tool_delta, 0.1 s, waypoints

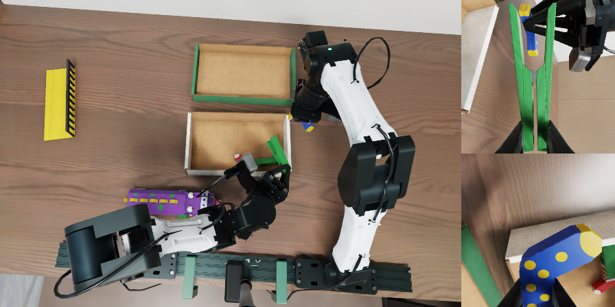R 184 809 368, -11 99 -5, -19 -7 -98, 18. L 135 774 212, 60 28 75, 33 -94 9, 15. Camera 925, 1 95 31, 100 -1 0

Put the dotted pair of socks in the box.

R447505475503495497482 L472506519490503495485
